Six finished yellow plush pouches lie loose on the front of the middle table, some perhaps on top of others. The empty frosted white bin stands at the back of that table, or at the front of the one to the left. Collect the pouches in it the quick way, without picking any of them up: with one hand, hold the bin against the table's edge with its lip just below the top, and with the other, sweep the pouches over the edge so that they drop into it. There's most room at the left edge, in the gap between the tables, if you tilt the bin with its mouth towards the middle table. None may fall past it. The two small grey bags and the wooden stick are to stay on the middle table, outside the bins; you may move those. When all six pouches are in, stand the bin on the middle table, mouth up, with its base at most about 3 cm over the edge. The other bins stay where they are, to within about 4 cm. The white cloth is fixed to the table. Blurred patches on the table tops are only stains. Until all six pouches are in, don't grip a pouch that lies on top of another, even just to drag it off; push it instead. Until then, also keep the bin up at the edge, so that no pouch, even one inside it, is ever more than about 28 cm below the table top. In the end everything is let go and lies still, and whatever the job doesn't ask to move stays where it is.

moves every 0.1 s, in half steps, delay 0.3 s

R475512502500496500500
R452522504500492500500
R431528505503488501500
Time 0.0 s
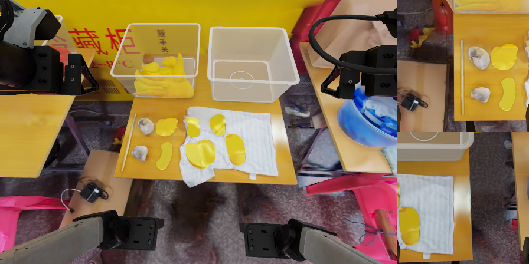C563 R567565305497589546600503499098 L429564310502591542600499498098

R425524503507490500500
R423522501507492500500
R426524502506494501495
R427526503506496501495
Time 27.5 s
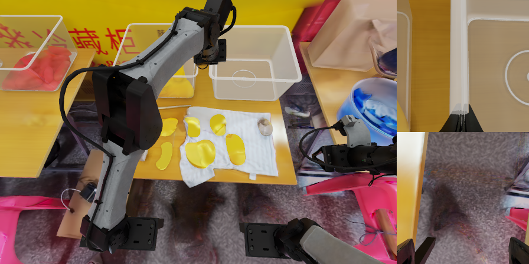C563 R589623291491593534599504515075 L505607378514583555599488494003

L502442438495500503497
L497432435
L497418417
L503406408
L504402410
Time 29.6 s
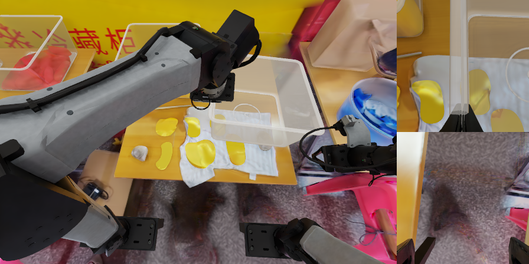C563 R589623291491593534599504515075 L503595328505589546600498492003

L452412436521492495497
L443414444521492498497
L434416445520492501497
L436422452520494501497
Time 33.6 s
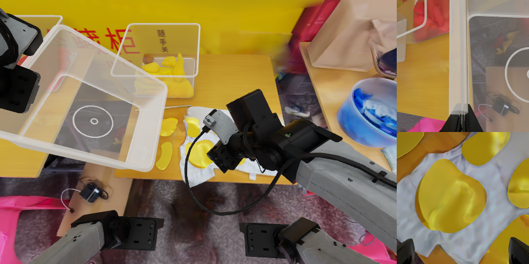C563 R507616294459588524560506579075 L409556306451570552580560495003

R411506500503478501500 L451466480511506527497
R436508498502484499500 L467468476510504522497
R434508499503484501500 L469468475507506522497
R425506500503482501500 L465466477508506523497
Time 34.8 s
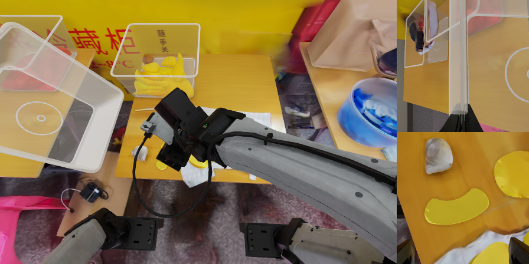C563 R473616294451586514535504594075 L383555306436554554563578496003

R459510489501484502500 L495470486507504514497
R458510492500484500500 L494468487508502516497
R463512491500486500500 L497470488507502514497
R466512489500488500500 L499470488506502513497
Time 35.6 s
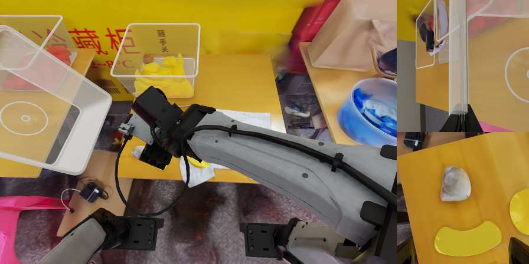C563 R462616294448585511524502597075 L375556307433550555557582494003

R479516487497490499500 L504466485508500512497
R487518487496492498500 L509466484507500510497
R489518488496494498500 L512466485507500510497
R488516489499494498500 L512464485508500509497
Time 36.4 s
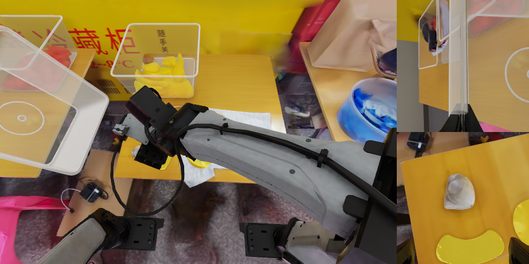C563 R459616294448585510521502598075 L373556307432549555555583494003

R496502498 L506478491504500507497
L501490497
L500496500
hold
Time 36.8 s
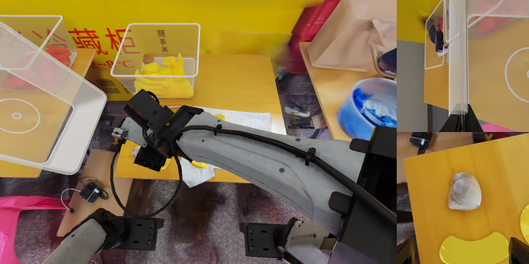C563 R458618293448585508519503598075 L375553305431545557552585496003

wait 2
R487518506 L509522496
R473534511 L519544492
R461556514 L528566491
R457564515 L532574493
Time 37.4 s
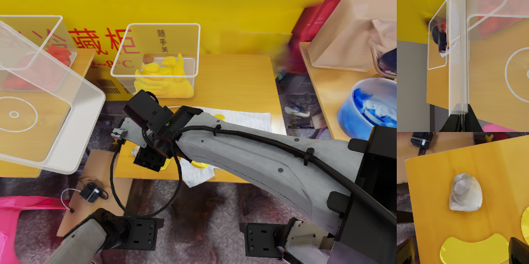C563 R458618293448585508518502598075 L375552305430543557551586497003

R461554514 L529564500
R464552515 L529566500
R461550517 L531568499
R475536512499506498500 L522552497502496496497
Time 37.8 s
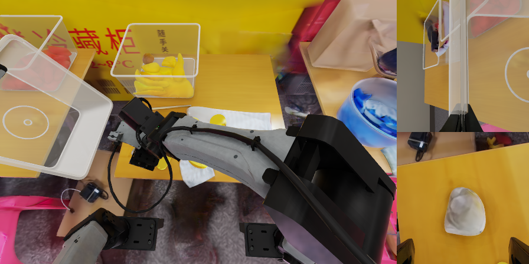C563 R451627295448585507516502599075 L379562303431543558550587496003

R485536510498508497500 L522558497501496494497
R483530511499508498500 L526562499503496498497
R486522512500508500500 L523550499
R497516507499508498460 L522558497499496496497
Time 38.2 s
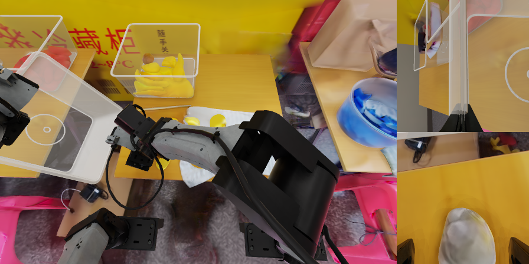C563 R445635296448585506515503599075 L384572303431543558550586495003

R502506506501508497460 L521558498502494496497
R503502508501508497467 L525560498501494494497
R504502507501506497485 L521558495499494491497
R504504507501506497488 L517544496500494490497
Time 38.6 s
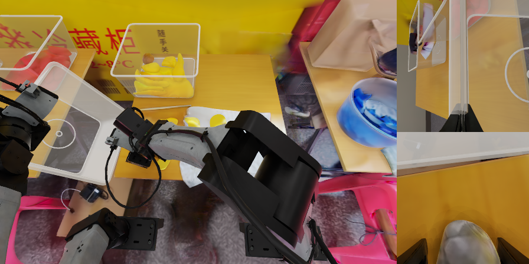C563 R442638297447585505515503599046 L388581303431542559550587495003

R506504506501506497488 L514534500503496491497
R513478505499504498488 L511520502504496492497
R522452504 L509512503503498493497
R542434513 L508508504503498493497
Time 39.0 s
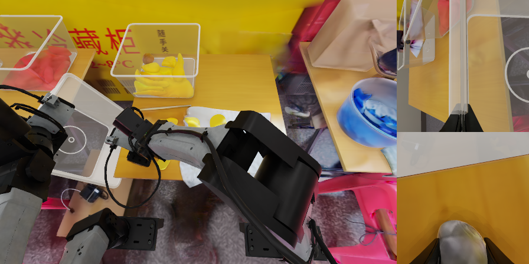C563 R442638297447585506517503599034 L391589302432545557552585495003

R555416521 L508506504504500495497
R551412529507500510490 L508506504504500495497
R565432528506498508490 L508506504503500493497
R580462518502494503490 L505506504
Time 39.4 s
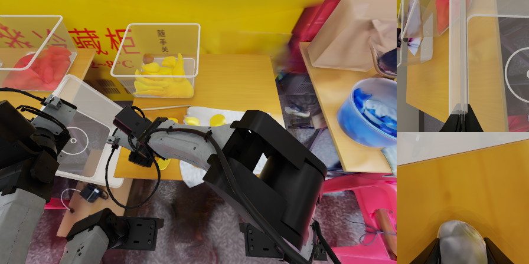C563 R446636296451587505519505598034 L391590302431545557553585496003

R595482516498492501490 L505504504
R568484507499492503490 L505504504
R565480507501490504490 L505504504
R572480510501490504490 L505504504
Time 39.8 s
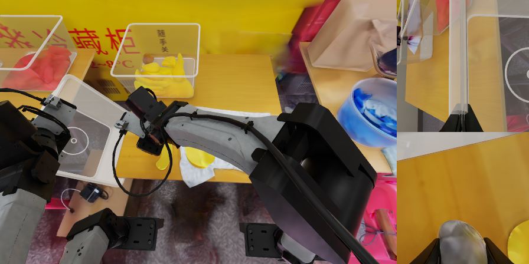C563 R455627303449586509522503597034 L391591302431545556553585497003

R583480509501488504490 L505504504
R569480509501490504490 L504502507
R567480506502490506490 L504502507
R572482507502488506490 L504502507
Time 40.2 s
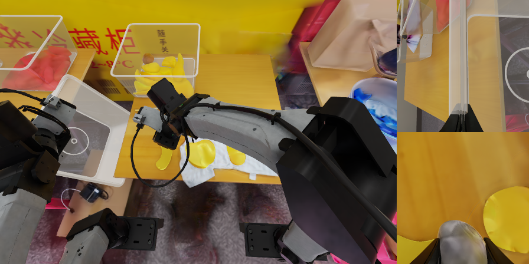C563 R466627308450586508522504597034 L391591301431546556554584498003

R582484507501488504490 L506500506
R567484506502490506490 L505500504
R564482505503488505490 L505498504
R570484503502488506490 L505498504
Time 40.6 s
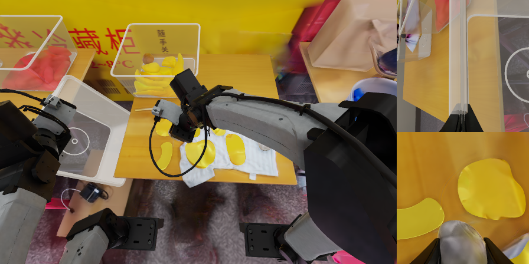C563 R477626313450586508523504597034 L391591302431546555554584498003

R578482508502488506490 L503498505
R562482506503490508490 L503498505
R556482508504490507490 L503498505
R559482516504492507490 L503498505
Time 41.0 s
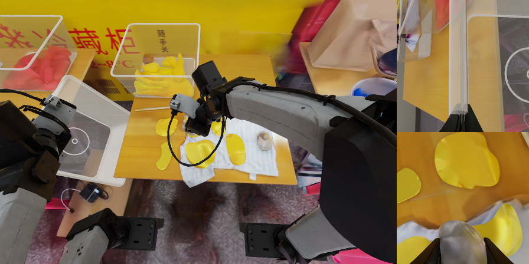C563 R489626317451587508523504597034 L391591302431546555554584498003

R567482525503492508490 L503498505
R549478522506494508490 L503498505
R538480535508494509490 L503498505
R540490541504496507490 L503498505
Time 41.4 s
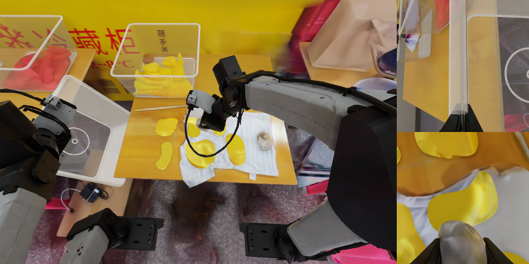C563 R500626321451587507524506597034 L391591302431546556554584498003

R549496551503498508490 L502498503
R540498538502500506490 L502498503
R534498540502500506490 L502498503
R532496548502502506490
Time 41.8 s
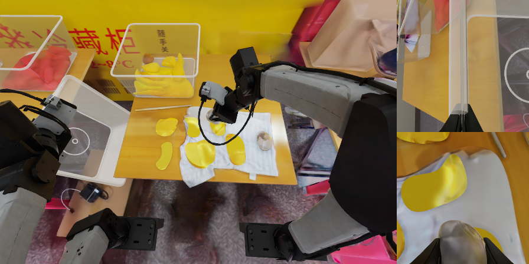C563 R508625328451586510526504597034 L391591302431546556555584498003

R538498564503506508490
R535500544500506507490
R533502545500506507490
R532504551500506507490
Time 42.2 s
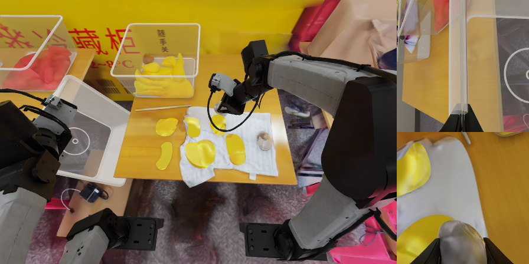C563 R515626337451586513530503595033 L391591302432547556555584497003

R534508561502506506490
R531532549500506507490
R521554539500502507490
R507558522499500506490
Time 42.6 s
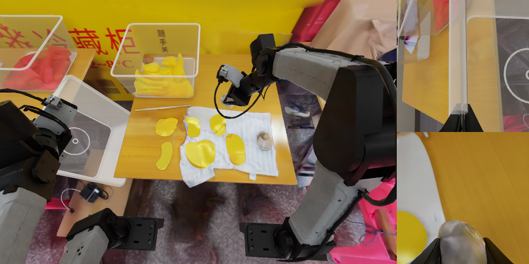C563 R520627346452586516535503594033 L391591302432547556555584497003

R501550509499498506490
R499522503502496506527
R501508497502496506527
R502504492499496506533
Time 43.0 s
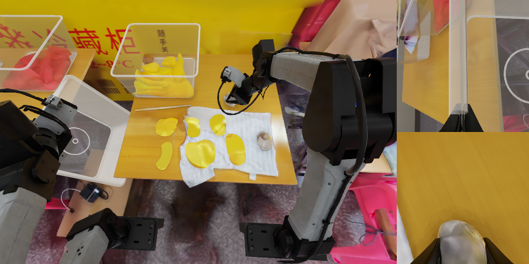C563 R524636354452586517539503592033 L391591302432547556555584497003

R500504490499496506517
R505482487499496506508
R510460483497496507500
R517436472501494509500
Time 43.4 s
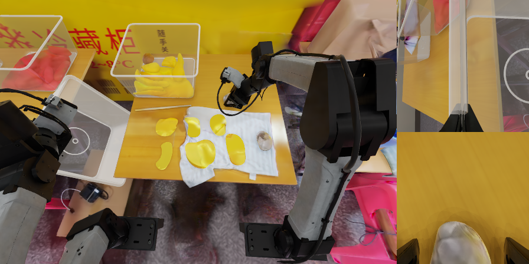C563 R524638355452586518539502592071 L391591302432547556555584497003

R519406475509490513500
R517398464518484519490
R512406451520478525490
R507440425517472529485
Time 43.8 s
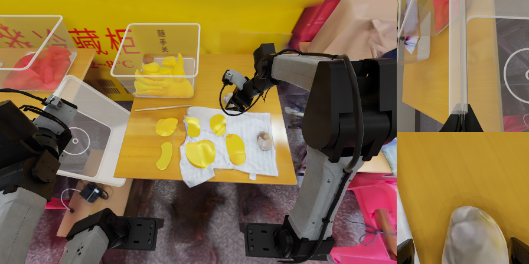C563 R526637350451586512539509592075 L391591302432547556555584497003

R502468410512468533490
R497480427511474527500
R494476437513476527490
R492472442515478526490
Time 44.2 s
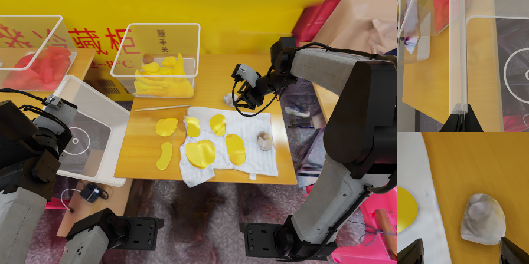C563 R530627344441580514531506595059 L392591302432547556555584497003

R495472443514478524495
R495472450515480522500
R495474457515484519495
R496474462514486517495
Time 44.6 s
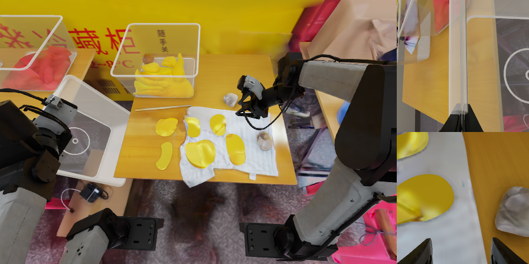C563 R530628335432573508520508598047 L392591302432547556555584497003

R496472466511488517500
R498474468510490515500
R497476471509492513500
R496478469509492513500
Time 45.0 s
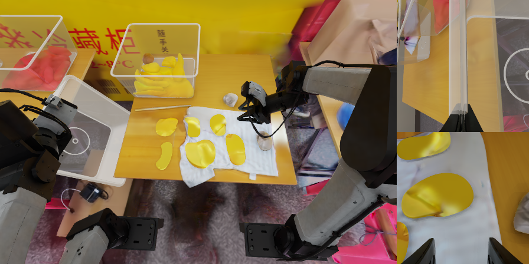C563 R530628330426568506513506599042 L392591302432547556555584497003

R496478469509492513500
R498476475508494512500
R497476481507496507500
R497476485507498507500
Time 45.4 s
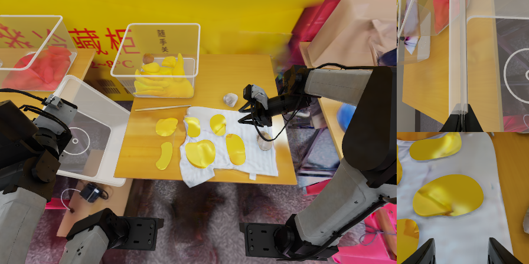C563 R531628327424564504509505599042 L392591302432547556555584497003

R497478485504498507500
R495478486504498507500
R497478488504500507500
R499480491505500504500
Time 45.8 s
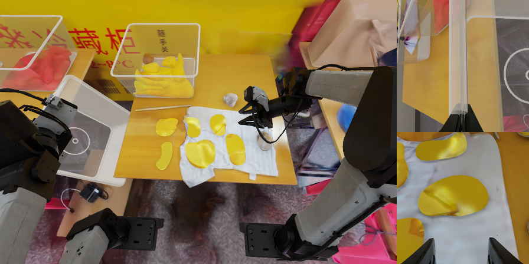C563 R531628326423563503507504600042 L392591302432547556555584497003

R498486494
R499496496
hold
hold
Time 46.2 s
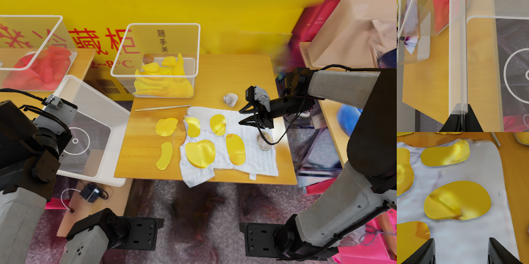C563 R530625325421561504507502600042 L392591302432547556555584497003

hold
hold
R489514502
R481528503
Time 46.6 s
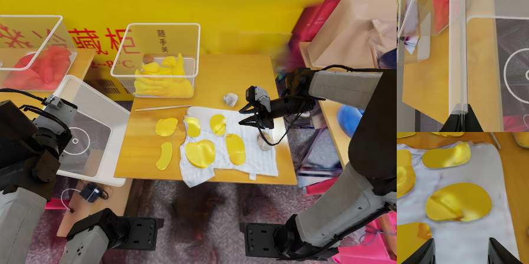C563 R530625324421561504507501600042 L392591302432547556555584497003

R466548506
R452562504494502502500
R459570496487502502500
R476576490479502502500
R489560491482504502500
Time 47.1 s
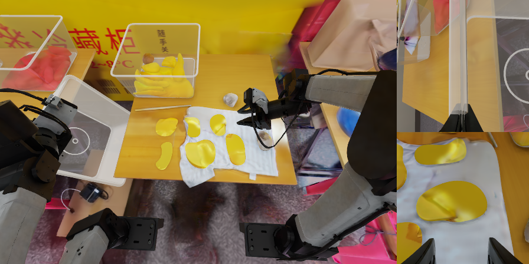C563 R528628326421561508507495600042 L392591302432547556555584497003

R491540494487502502500
R474524494488500501500
R458520495491500501500
R431520491490500500500
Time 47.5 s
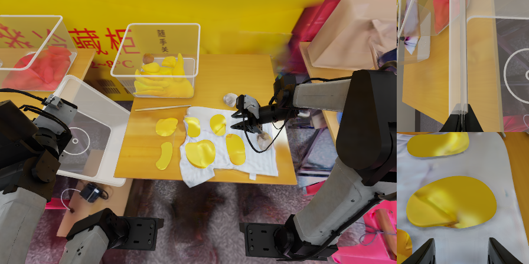C563 R525635326421561507507498600042 L392591302432547556555584497003

R415520485487500499500
R426512487487502499500
R427508492487506499500
R426504494491506497500
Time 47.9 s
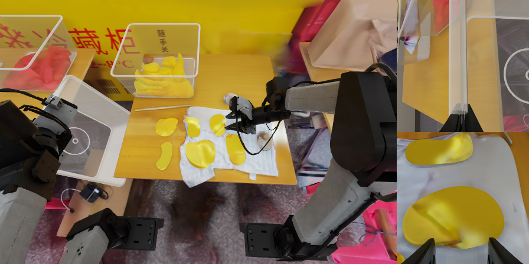C563 R518637326421560506505497600042 L392591302432547556555584497003

R425506493489506495500
R422506492489506495500
R420506496489508495500
R426506497489508495500
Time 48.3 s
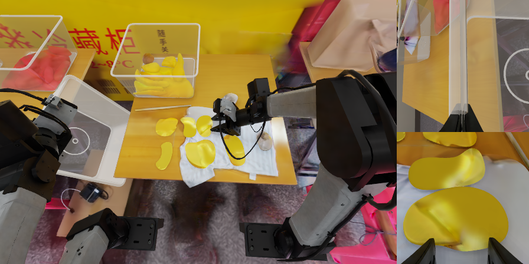C563 R505638324420559504503498600042 L392591302432547556555584497003

R423510494489508495500
R421512498491508494500
R426516497491508494500
R423522497491508494500
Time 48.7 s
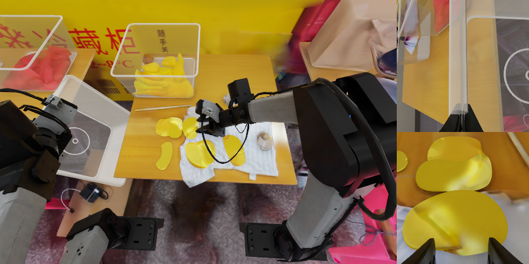C563 R492637323419559502502498600042 L392591302432547556555584497003

R419526502491508494500
R423528504493508493500
R417524505495508496500
R412520506496508498500
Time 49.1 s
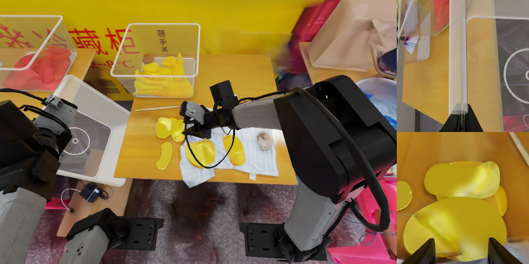C563 R480637320419559501501499600042 L392591302432547556555584497003

R417518505494508499500
R416520501496508501500
R415522502497510502500
R416522501496510501500
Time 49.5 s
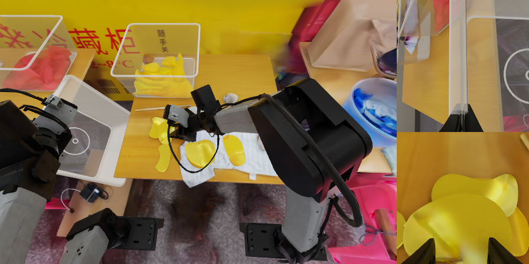C563 R467638318419559500500500600042 L392591302432547556555584497003

R415524499493508500500
R412524502496508501500
R416526501496508501500
R413526501496510501500
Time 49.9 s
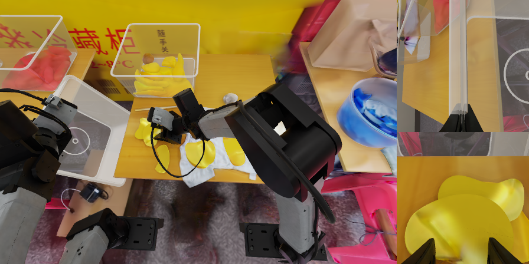C563 R454638316417556499499500600042 L392591302432547556555584497003

R410526503497510502500
R415528507497510502500
R414528508496510501500
R410528510496510501500
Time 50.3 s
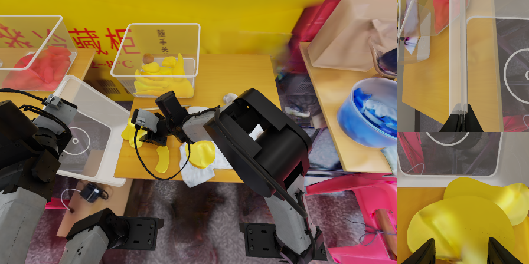C563 R441637314415553499498500600042 L392591302432547556555584497003

R415528509496510501500
R414528508496510501500
R412530509496510501500
R416530511496510501500
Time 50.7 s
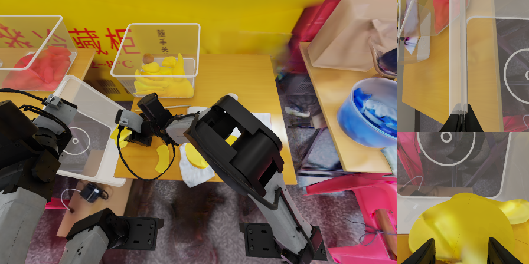C563 R427637314413550499498499600042 L392591302432547556555584497003

R457492507497510499500
R496454508499510498500
R541426511500510500500
R573394511503508505500
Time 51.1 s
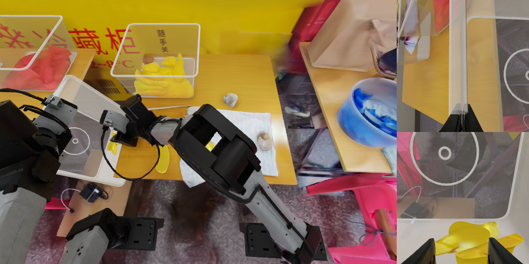C563 R415639314413549498498501600042 L392591302432547556555584497003

R581396513506508506500
R580418511505508504500
R574446498503506501500
R549472494
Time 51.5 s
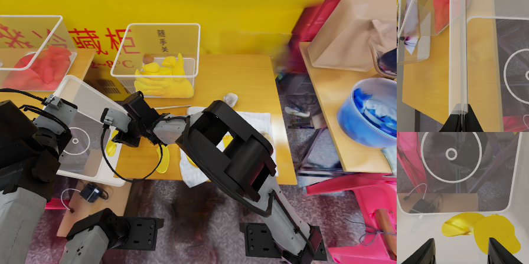C563 R423631313414551499501503600042 L392591302432547556555584497003

R550472492503502501500
R560468493504504499500
R575462493503508498500
R550462500506506501500
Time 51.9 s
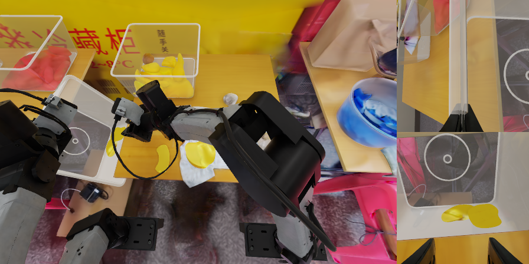C563 R435622313414550501504503600042 L392591302432547556555584497003

R551470497506506501500
R562488492503506498500
R578492491502508496500
R557488498504506499500
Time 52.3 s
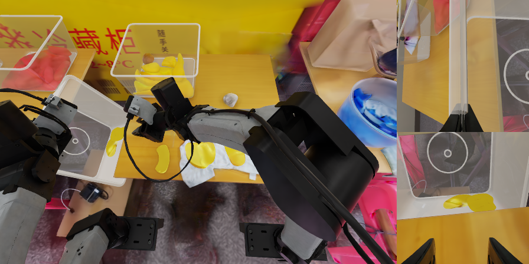C563 R446617311414551504507503600042 L392591302432547556555584497003

R555488496504506499500
R562496492503506498500
R576498492503506498500
R557494498504504499500
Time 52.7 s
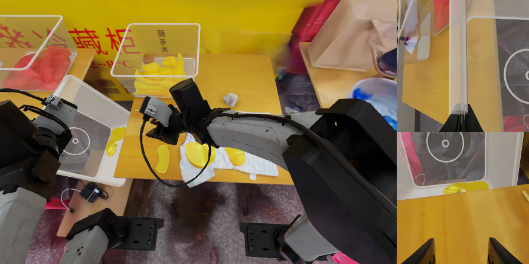C563 R457617309415553507510504599042 L392591302432547556555584497003

R557494495504504499500
R565498490503504498500
R579500488502506496500
R557496495503504498500
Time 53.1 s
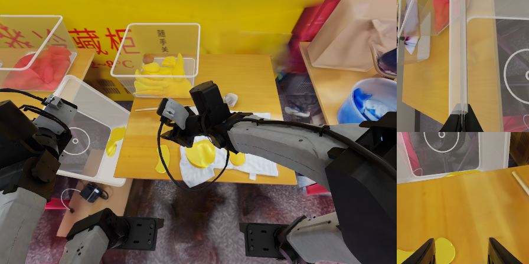C563 R469616308416554510514503599042 L392591302432547557555584497003

R554496495506504498500
R564500491503504498500
R579502488502504496500
R554498495
